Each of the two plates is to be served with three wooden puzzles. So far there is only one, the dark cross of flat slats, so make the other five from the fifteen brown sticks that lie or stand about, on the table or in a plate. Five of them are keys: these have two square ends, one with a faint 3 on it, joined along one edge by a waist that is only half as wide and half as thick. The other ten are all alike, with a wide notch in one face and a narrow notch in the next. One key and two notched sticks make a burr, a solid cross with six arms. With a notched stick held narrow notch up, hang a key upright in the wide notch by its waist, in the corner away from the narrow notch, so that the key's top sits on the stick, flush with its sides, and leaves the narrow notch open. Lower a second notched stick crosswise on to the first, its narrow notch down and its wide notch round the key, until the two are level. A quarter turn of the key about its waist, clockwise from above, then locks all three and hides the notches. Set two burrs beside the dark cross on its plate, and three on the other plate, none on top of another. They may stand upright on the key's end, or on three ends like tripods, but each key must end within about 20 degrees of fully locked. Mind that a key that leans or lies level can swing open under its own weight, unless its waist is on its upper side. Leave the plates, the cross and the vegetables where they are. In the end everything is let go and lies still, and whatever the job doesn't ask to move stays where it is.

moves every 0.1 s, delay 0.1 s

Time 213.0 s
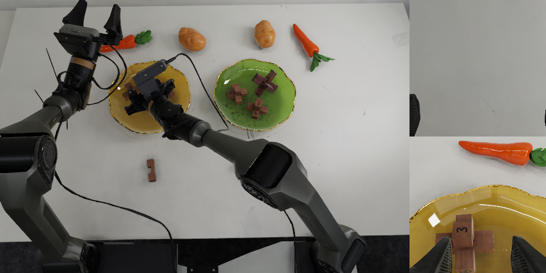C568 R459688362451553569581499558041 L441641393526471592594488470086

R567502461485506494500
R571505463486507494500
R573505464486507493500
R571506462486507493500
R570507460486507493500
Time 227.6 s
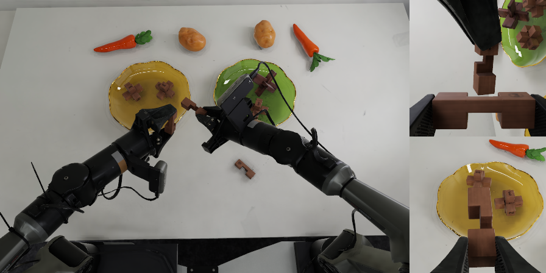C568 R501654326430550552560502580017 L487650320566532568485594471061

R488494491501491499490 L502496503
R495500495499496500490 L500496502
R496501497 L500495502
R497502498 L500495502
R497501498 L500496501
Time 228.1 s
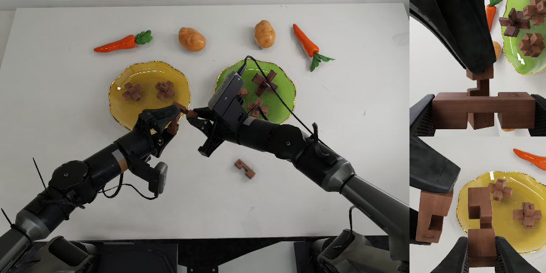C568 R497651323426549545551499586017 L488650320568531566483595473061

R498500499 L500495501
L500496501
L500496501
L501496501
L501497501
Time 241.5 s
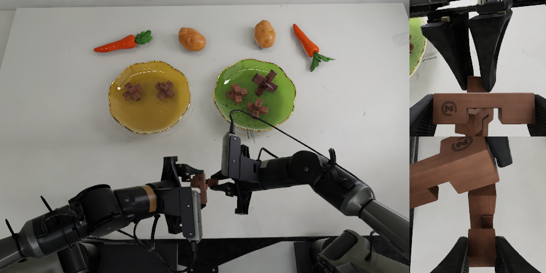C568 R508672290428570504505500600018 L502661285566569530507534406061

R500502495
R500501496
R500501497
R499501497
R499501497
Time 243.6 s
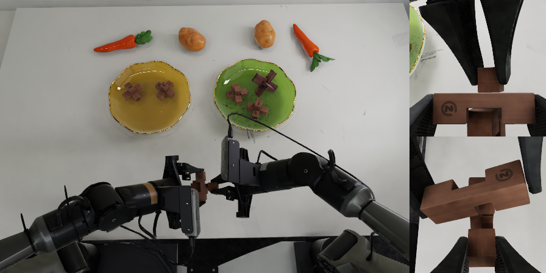C568 R508673289429570502502499600018 L502668288568567530505536407061

L499498507496502500490
L499496509495504500490
L499495508494505500490
L500495507495504500490
L500495507496503500490
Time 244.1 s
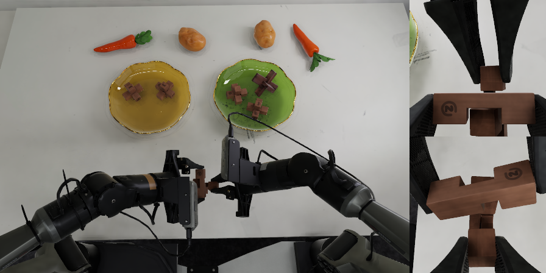C568 R509673289429570503503499600017 L502668289569569522502529404061

L500496506493503500490
L499497505490503500490
L498500504488502501490
L498503503487501502490
L499505502489500503490
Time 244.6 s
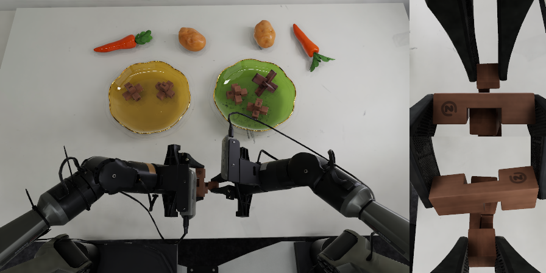C568 R509673289429570503503499600017 L501669290568573508498513401061

L499507502491500504490
L499510500493500506490
L498512498494501508490
L498510498497501507490
L499507498499500506490
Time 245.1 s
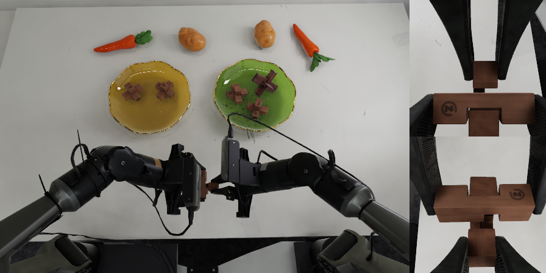C568 R509673289429570502502500600017 L502672289565576500497502400061

L502504500500499503490
R500499502 L505502503501498501490
R500499503 L507502501501499499490
R500499503 L509502500501499497490
R500499503 L505499499501498493490
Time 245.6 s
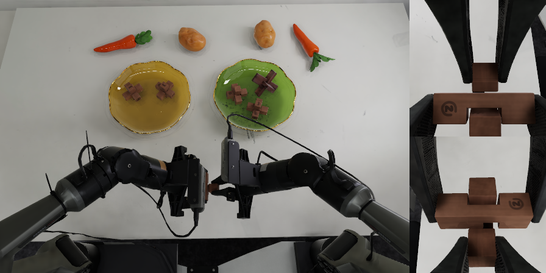C568 R509673288429571501501500600018 L503673288563578500498502400061

R499498503 L502493498500496489490
R499498502 L499493497499495488490
R499498502 L497495496498496489490
R500499502 L499495498499498491490
R500499502 L501495498500500492490
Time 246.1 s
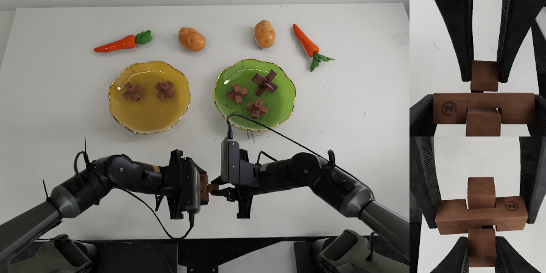C568 R509673288429570501501500600018 L503674287571571502504500400061

L504498498501501494490
L505501498501502496490
L503503500501502499490
L499505501500502501490
L499504502500502502490
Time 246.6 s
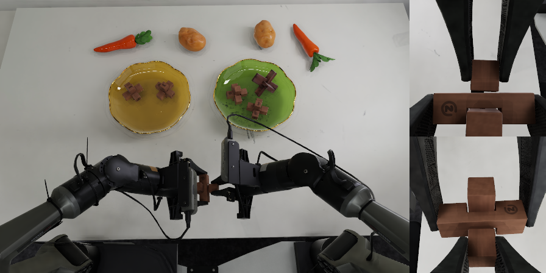C568 R509673288429571501501500600018 L504676288574567503503501400061

L500504503501503503490
L500504503501503503490
L499504502501504502490
L499503501500503501490
L499502501
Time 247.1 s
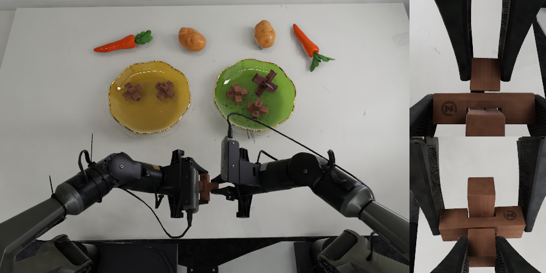C568 R509673289429570502502499600018 L504677288573568502500502400061

L499502500
L499502500
L499502500
L499502500
L499502500
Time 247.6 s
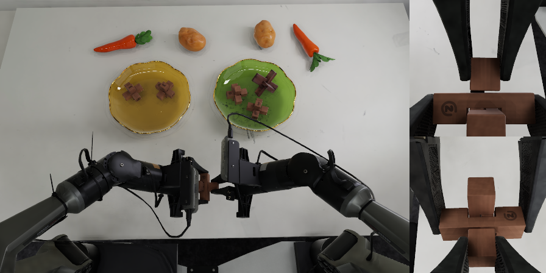C568 R509673289429571502502499600018 L504677289573568501499502400061

L499502500
hold
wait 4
L499499501
L499498502
L499498502500499500527
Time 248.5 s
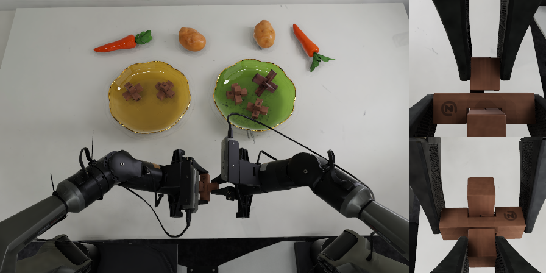C568 R509673289429571502502499600018 L504677288573569500498502400061

L499498502500499500527
L500497500500499499517
R501502503 L502494498
R501502503 L503494498
R500502503 L503494498
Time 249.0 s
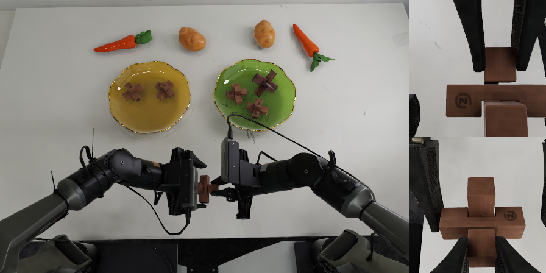C568 R508672288429570501501501600018 L503678290571570500499502400086

R500502503 L502494498
R500501502 L498491498
R501501502 L493488499
R500501502 L486483498
R500501502 L481480497
L475474497498500500485
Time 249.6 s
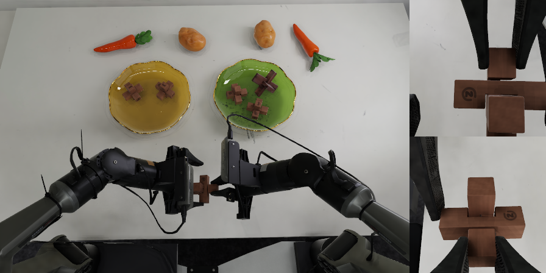C568 R508672288429570501501500600018 L500674290572569502501502400086

L471469499497499500485
L475476506489488501476
L480485511482478502483
L487494516476470502476
L491497518475467501484
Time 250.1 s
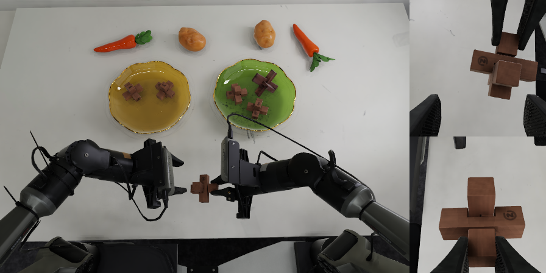C568 R508672288429570501501500600018 L491667293571570505518488402052

R499502503500502499490 L494499519475466499492
R497502506500504499490 L494500522475465499500
R494503513500508499490 L494501525476465498500
R491503517500510500490 L493501525476464498500
R488504524500514500490 L493501525476464497500
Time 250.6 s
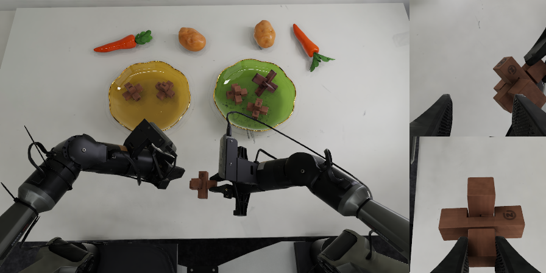C568 R507673291430571505506499600018 L488667299568573512559455433040

R485505529500517501490 L493501525476464496500
R483504532500519502490 L493501525477464495500
R482503532501519502490 L492501525478463494500
R481501531502519504490 L492501525478463494500
R481501530502519504490 L492500525478463493500
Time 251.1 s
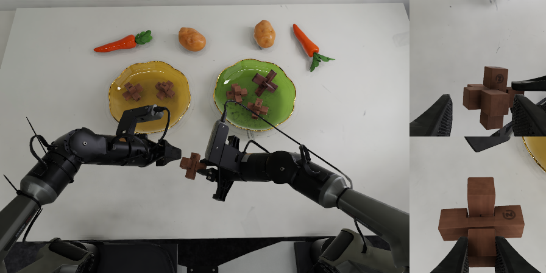C568 R501676302432570522528498596018 L485669307564574520577437489040

R481500530503519506490 L492500525479463492500
R480498529503519507490 L491499525479463491500
R481498528504518507490 L491499525480464491500
R481498527503518508490 L491499525480464490500
R484501527504518508490 L491499524481464489500
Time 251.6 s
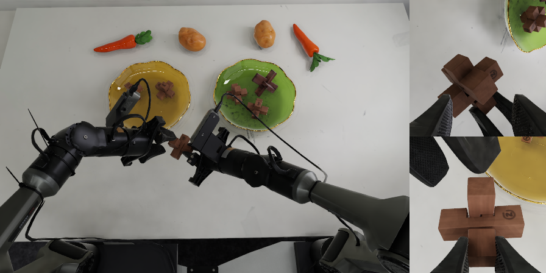C568 R492677314436565541551496586018 L482670315560575528559435548040

R487503527504518508490 L490498524481463488500
R491506527504519509490 L490498524482463488500
R493507527505518509490 L490498525482463487500
R494507526507517509490 L490498525483464486500
R494506524508516510490 L490497525483464485500
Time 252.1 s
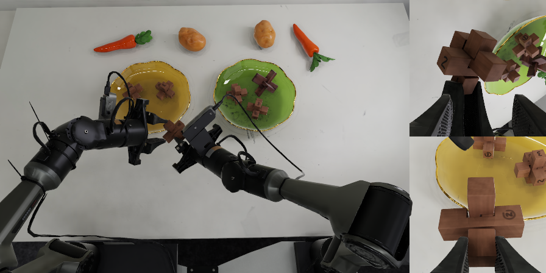C568 R488682324443556559571497571018 L478670323555575537512449585040

R493505522509514511490 L490497525484464485500
R493503520510513512490 L490497525484463484500
R492501516510512513490 L497506527488470487500
R491499513511510514490 L504513528491478490500
R491497509510508513490 L505511521496488495500
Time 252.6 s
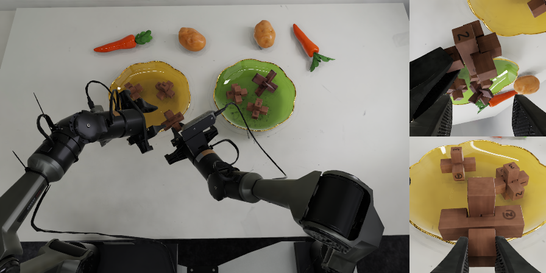C568 R485687332450542576583500555018 L475672332550574545460473588040

R492496506509506512490 L504503513499495497500
R494495504507504510490 L503497507
R495494502506502508490 L502496505
R497494501504501506490 L502497504
R498493500503500504490 L501497504
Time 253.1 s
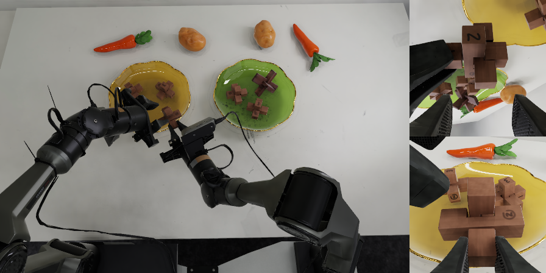C568 R483688334451529582587505549018 L476674335549574547452478585040

R498494500502500502490 L501498504
R499494500 L501499502
R499495500
R499496500
R499496500
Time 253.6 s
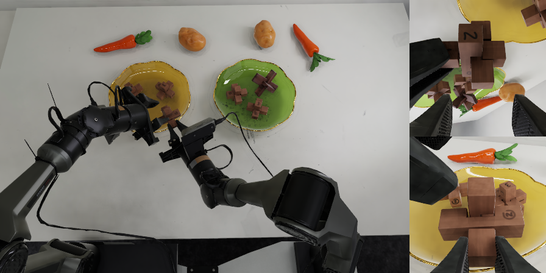C568 R482687334451527583587506549018 L476674336549573548453476585040

R500498500
hold
hold
hold
hold
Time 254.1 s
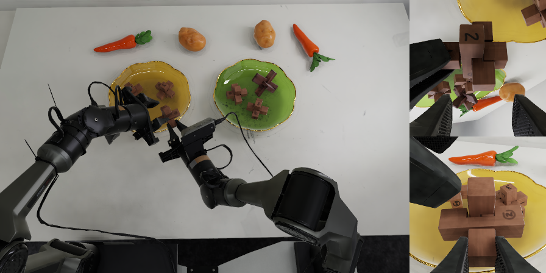C568 R482687334451526583587506549018 L476674336549573548453476585040

L504505504501501500500
L509511509501502500500
L512515511
L512515512500502499500
L509511510
L507507507
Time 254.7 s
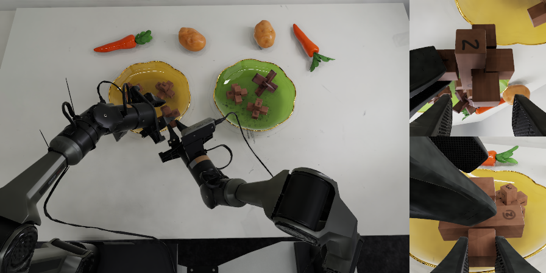C568 R482687334451526583587506549018 L480679339550573547455476586040

L504503504
L502501502
L500500501500500500470
L500500500500500500470
L500500500500500500484
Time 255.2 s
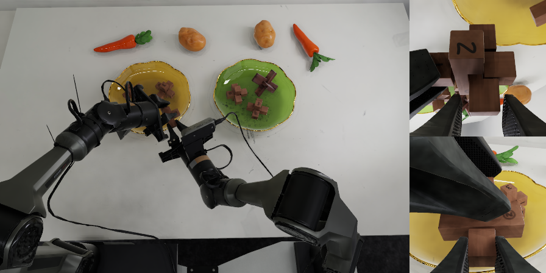C568 R482687334451526583587506549018 L481680341551573546455477586022

L500500500500500500493
L500499500500500500493
L500500500500500500493
R501499500501496499490 L500500500499502499490
R501500501502491499490 L501500499498503499490
R502500502504482497490 L501500499498508501490
R502499503505475495490 L501500498497511502490
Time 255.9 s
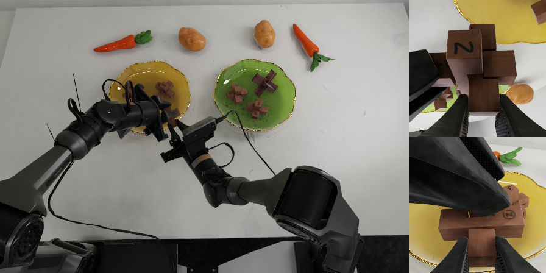C568 R483687335447525581584505554018 L482680341552573545457477587017

R502500503506471493490 L501500498497514503490
R501501501505470492490 L500502496497516503490
R500502500505469492490 L500503495496516503490
R500502500505469492490 L500502495496517503490
R499500502506469492490 L500501496497516504490
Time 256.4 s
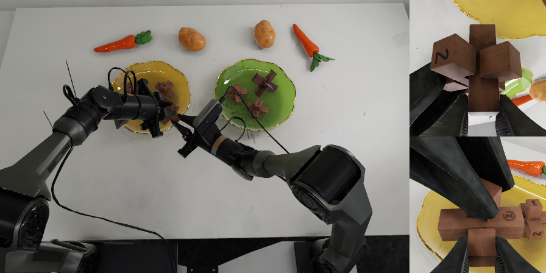C568 R485686337422525557557495582018 L482680341557575533474479594017

R498500503506469493490 L500501496497516504490
R498501504506469493490 L499503495497516504490
R498501503505469493490 L499504495497516504490
R497501501504473494490 L499503495497514503490
R497501500503478495490 L499502495497511503490
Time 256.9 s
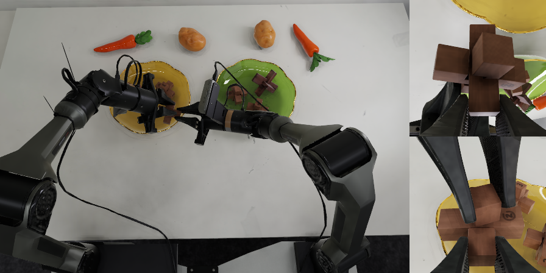C568 R485685341407530523519484597017 L483680341559578519495481598017

R497501498502486498490 L498502496498507502490
R497501497500493500490 L498502497498504501490
R497501498499497501490 L499501498
R497500499 L498501499
R497500500 L498500499
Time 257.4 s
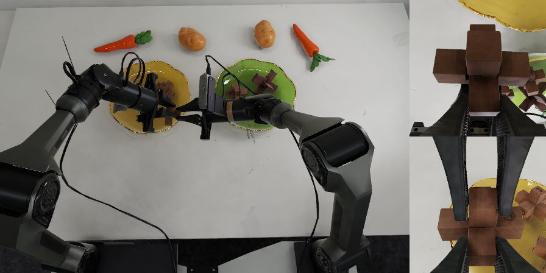C568 R485685341406534509503482598017 L483680340559580512503483599017

R497500499
R498500500
hold
hold
hold
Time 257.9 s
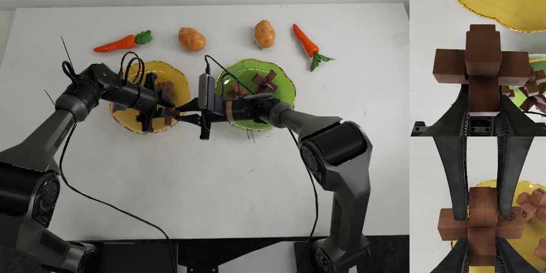C568 R485686341406533508503482598018 L483680340559580511504483599017

hold
R500500500500500500526
R500500500500500500526
R500500500500500500518
R502502503
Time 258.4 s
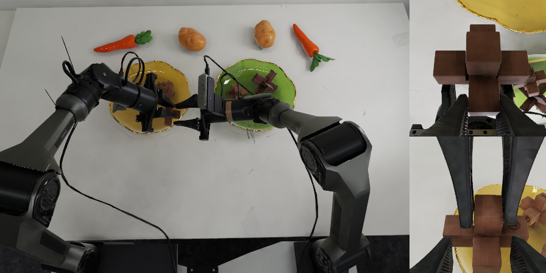C568 R484685340405531507501482598041 L483680340559580511504484599017

R502503503
R502503503
R501503502
R505501501 L499500500
R510500501 L498501500
R516498500 L496501500
R523495499 L495502500
R530487500502507499500 L490505502498496499490
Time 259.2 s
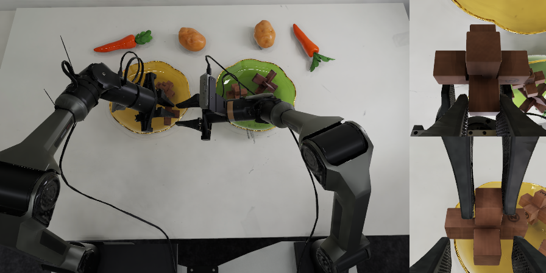C568 R486685340406532507502482598042 L482680340559580511504483598017

R535480502503512499500 L486508505496491497490
R544477504505524496500 L480511509493485494490
R552478508506535493500 L477513513491480493490
R563489502503540490500 L475513518491476491490
R572499494500541488500 L476512521491474491490
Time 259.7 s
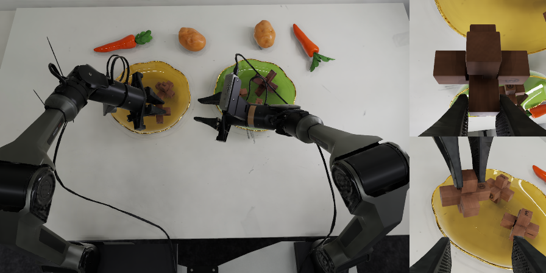C568 R502677340413536534526476594042 L475683344561577516488489599017

R576512481495538487500 L475510523493474490490
R576522471491534486500 L475508525494474490490
R579520476491533487500 L481519519496480492490
R582514484492533488500 L487530513497485494490
R584503495494533490500 L493533505498492497490
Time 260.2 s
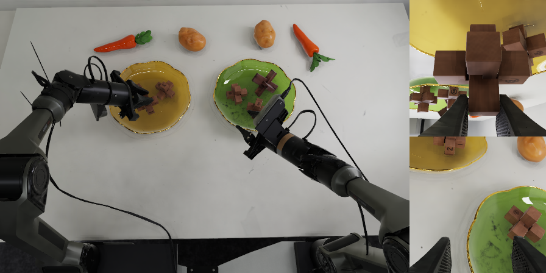C568 R532680333448552567565473571042 L465687353562572532456498590018

R588495501495534492500 L496529501499496499490
R588493495493535495500 L498517499
R588493486492535497500 L499509499
R581496470488535501500 L500505498
R576497458486534505500 L500504498
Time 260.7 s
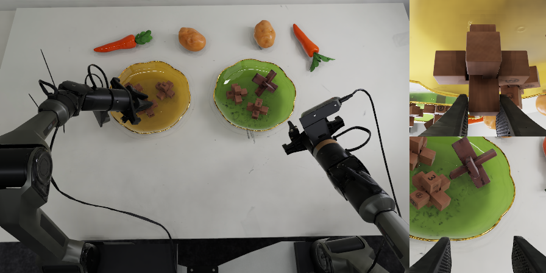C568 R567677332490561578589470535042 L463695355561571535452499588018

R554498444484529512500 L500504497
R534498435485525519500 L500504497
R509494444489517521500 L500503498
R491492455494509520500 L500502499
R488494475497503513500
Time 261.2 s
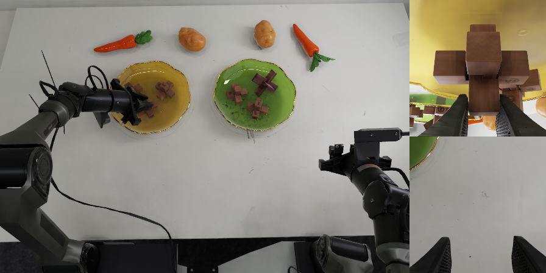C568 R585675309504576565600495500042 L463696354561571534451500587018

R492496488499500506500
R497497497
R500498499
R500498499
R500498499
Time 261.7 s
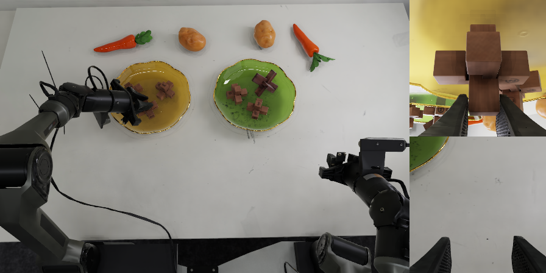C568 R583673307500576565600500500042 L463696354561571534451500587018

hold
hold
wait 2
L500503500
L500505500
L500507500
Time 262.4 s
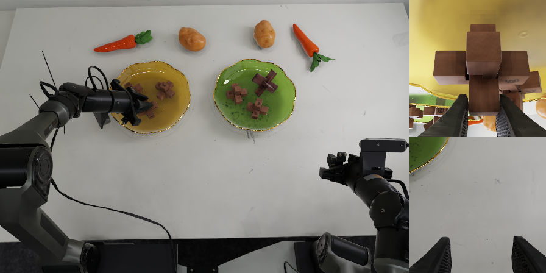C568 R583673306500576565600500500042 L463696354561571534451500587018

L500508500
L500508500
L500508500
L500507501
L500508501
